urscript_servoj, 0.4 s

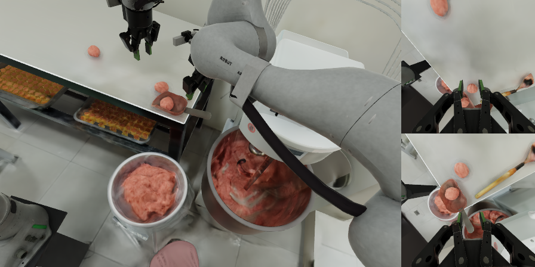R joints 53 25 -9 -78 8 111 -14, 485 66 907, 5 16 -99, 85 -53 -4, 50. L joints -8 9 -11 -98 1 107 -78, 579 283 917, 0 0 -100, 86 -50 0, 44. Camera -14 7 1423, 56 0 -83, 24 -96 16
servoj([0.9294, 0.4391, -0.1509, -1.3661, 0.1450, 1.9365, -0.2390]) # right
rq_move(110) # right
servoj([-0.1388, 0.1599, -0.1939, -1.7067, 0.0222, 1.8641, -1.3676]) # left
rq_move(127) # left

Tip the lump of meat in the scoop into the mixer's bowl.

servoj([0.9022, 0.2583, -0.0922, -1.6020, 0.1282, 1.9885, -0.6463]) # right
rq_move(108) # right
rq_move(128) # left
